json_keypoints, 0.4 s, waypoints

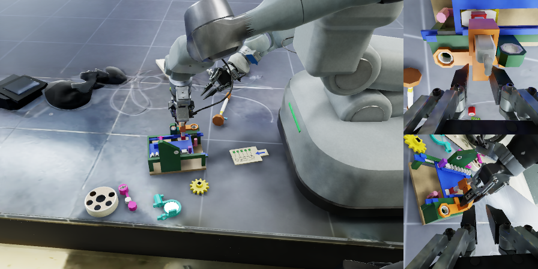R 343 -139 199, 72 55 -42, 60 -18 78, 16. L 429 -95 106, 3 -26 -97, 99 13 0, 24. Camera 368 863 873, -1 -76 -65, -100 2 0
{"right": {"points": [256.8, -205.3, 249.2, 332.1, -135.6, 184.5, 353.6, -141.9, 212.8]}, "left": {"points": [425.0, -64.2, 222.1, 451.0, -92.4, 106.3, 407.2, -97.9, 106.2]}}

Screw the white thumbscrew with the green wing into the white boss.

{"right": {"points": [256.9, -205.5, 249.1, 332.3, -135.8, 184.4, 353.7, -142.1, 212.7]}, "left": {"points": [424.8, -53.7, 260.1, 450.8, -81.5, 144.2, 407.2, -87.1, 144.1]}}
